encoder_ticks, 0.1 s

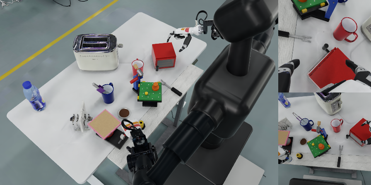R joints 18 -67 45 103 -72 -7 -3, 404 -278 199, 19 64 -74, 97 1 26, 80, tips -15 81 203, -18 183 213, -23 117 143, -43 121 142, -62 127 142. L joints -11 65 -27 -114 117 8 12, 256 232 71, -14 -22 -97, 87 -50 -1, 15, tips 1 128 182, 6 169 182, 14 135 130, 34 139 128, 53 146 128. Camera -84 644 1135, 37 -46 -81, -78 -63 0
2254,1281,2556,3216,1229,1964,2015,80,-15,81,203,-18,183,213,-23,117,143,-43,121,142,-62,127,142,1927,2783,1741,747,3374,2141,2183,15,1,128,182,6,169,182,14,135,130,34,139,128,53,146,128

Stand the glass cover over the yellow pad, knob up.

2254,1281,2556,3216,1229,1964,2015,85,-15,81,203,-18,183,213,-23,117,143,-43,121,142,-62,127,142,1845,2760,1710,680,3332,2021,2217,0,1,128,182,6,169,182,14,135,130,34,139,128,53,146,127
